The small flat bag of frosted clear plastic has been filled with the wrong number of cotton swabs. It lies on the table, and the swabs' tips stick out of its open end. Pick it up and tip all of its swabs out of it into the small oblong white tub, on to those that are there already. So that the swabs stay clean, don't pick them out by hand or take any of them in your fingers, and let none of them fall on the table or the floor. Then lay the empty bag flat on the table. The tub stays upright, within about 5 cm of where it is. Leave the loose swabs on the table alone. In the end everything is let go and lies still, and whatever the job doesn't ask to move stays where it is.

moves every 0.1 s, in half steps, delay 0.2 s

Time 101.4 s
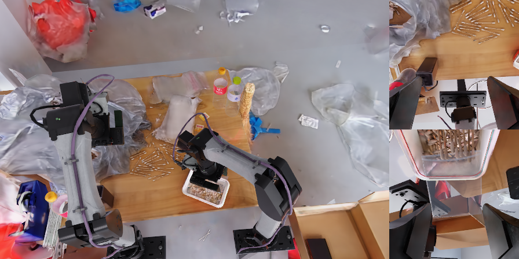C557 R520712327518598493540499592067 L429666345498588547600499506087

R537464477482500469490
R536472478484498473490
R533478479487498477490
R531480482488498478490
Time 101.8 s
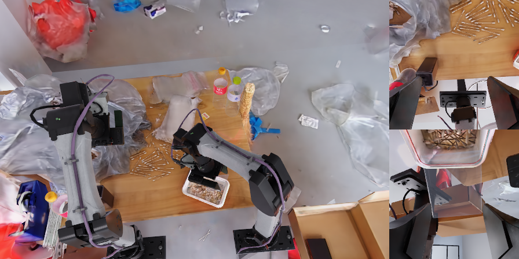C557 R521709326524596490540500592067 L429666345498588547600499506087

R527480484488498478490
R527482484489498481490
R526484483491498482490
R523486484491500484490
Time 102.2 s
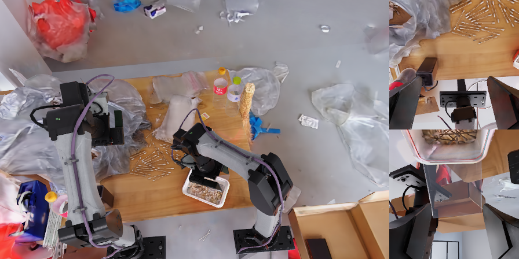C557 R522708326527596489540499592067 L429666345498588547600499506087

R519486486492500487490
R515490488492500490490
R516490487493500493490
R517488485493500493490
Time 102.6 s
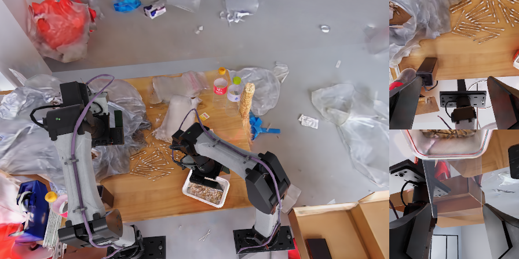C557 R523708326531594488539499592067 L429666345498588547600499506087

R517488485493500493490
R517490485493500493490
R517490485493500493490
R517490485493500493490
R517490485493500493490
R517490485493500493490
R517490485493500493490
R517490485493500493490
R516490484493500493490
R517490485493500493490
R517490485493500493490
R517490485493500493490
R516490484493500493490
R517490489494494498490
R516490494497488505490
R517490507501472520490
R512492522508458534490
R506498549511446553490
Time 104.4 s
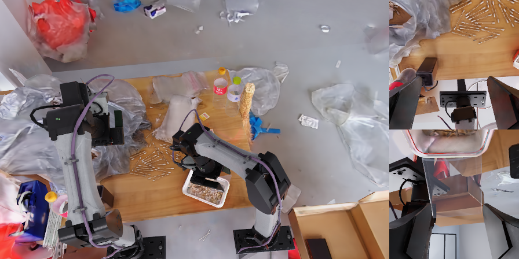C557 R525707325531594488535500594067 L429666345498588547600499506087

R489510577514438569490
R472524611514430584490
R454534640516426595490
R448540672516422599490
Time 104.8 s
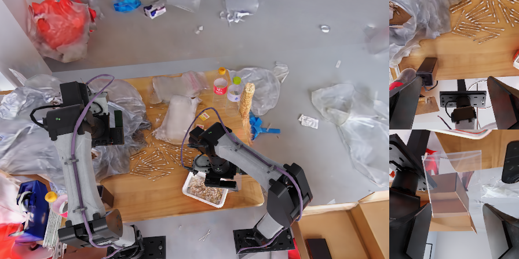C557 R535704326516598488513510599067 L429666345498588547600499506087

R448546694516420599490
R449562706517426590490
R451574715522434582490
R454596681529450565490
